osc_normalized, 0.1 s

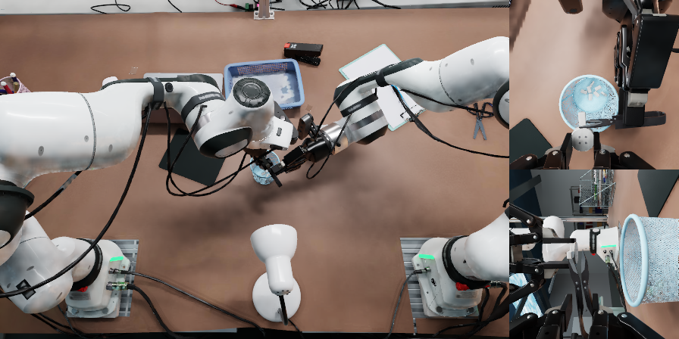R 250 -18 151, -49 87 0, -1 0 -100, 26. L 282 38 173, 1 -2 -100, -86 -52 0, 27. Camera -46 29 1028, 32 2 -95, -1 -100 -2

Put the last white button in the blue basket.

[0.000, 0.000, 0.000, -0.004, 0.003, 0.004, 0.35, 0.000, 0.000, -0.004, 0.000, 0.000, 0.000, 1.00]
